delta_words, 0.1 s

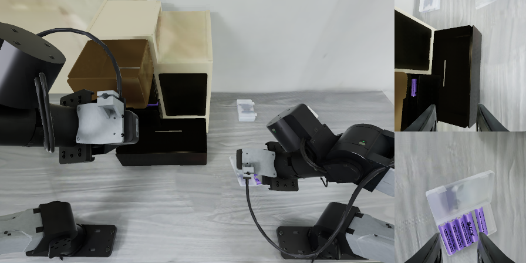R 154 468 231, -30 89 34, 3 -34 94, 31. L -140 295 221, 47 75 46, 7 49 -87, 35. Camera 573, -1 80 60, 100 1 0

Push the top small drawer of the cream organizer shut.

R left 29 down 5 away 1 tipaway 3 cw 3 tipleft 2 open 1 L left 23 up 16 tipaway 3 cw 3 tipleft 1 open 1
